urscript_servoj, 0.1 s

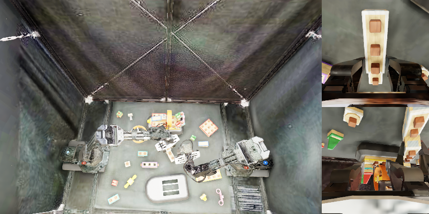R joints 19 10 33 -62 67 128, 53 -102 105, 77 25 -59, -31 95 -1, 40. L joints 10 31 -7 -6 65 -108, 57 -15 49, -8 -4 -100, 49 -87 -1, 31. Camera -219 19 1228, 44 2 -90, 3 -100 0
servoj([0.3276, 0.1774, 0.5788, -1.0891, 1.1650, 2.2415]) # right
rq_move(62) # right
servoj([0.1818, 0.5350, -0.1271, -0.1020, 1.1339, -1.8887]) # left
rq_move(105) # left

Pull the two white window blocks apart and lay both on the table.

servoj([0.3768, 0.2621, 0.5519, -1.2110, 1.1305, 2.3156]) # right
rq_move(60) # right
servoj([0.1849, 0.5298, -0.1255, -0.1015, 1.1298, -1.8913]) # left
rq_move(255) # left
